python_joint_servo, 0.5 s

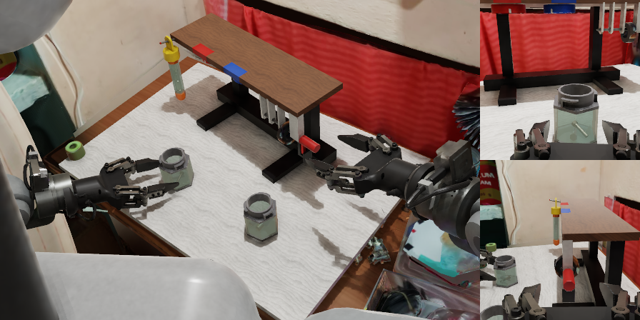R joints 24 -9 -81 121 72 7 -19, 462 -200 168, 67 70 -26, 72 -69 0, 72. L joints 151 30 -78 -99 -74 -28 11, 511 92 60, 51 -83 -22, -85 -52 0, 66. Camera -123 -199 736, 69 16 -70, 12 -99 -12
right.servo_j([0.424, -0.152, -1.410, 2.115, 1.256, 0.127, -0.328])
right.gripper.move(0.072)
left.servo_j([2.627, 0.525, -1.354, -1.724, -1.297, -0.483, 0.199])
left.gripper.move(0.066)

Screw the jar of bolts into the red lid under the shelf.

right.gripper.move(0.073)
left.servo_j([2.649, 0.585, -1.371, -1.697, -1.314, -0.483, 0.168])
